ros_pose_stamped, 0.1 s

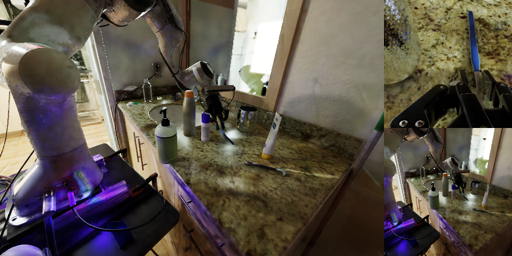R 549 -166 17, -40 -65 -64, -85 53 0, 26. Camera -18 -507 327, 66 61 -44, 68 -73 2
pose: {position: {x: 0.5494, y: -0.1659, z: 0.0167}, orientation: {x: 0.440, y: -0.792, z: 0.207, w: 0.368}}
gripper: {position: 0.0262}

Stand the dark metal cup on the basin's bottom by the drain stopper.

pose: {position: {x: 0.5478, y: -0.1656, z: 0.0170}, orientation: {x: 0.439, y: -0.791, z: 0.204, w: 0.374}}
gripper: {position: 0.0261}
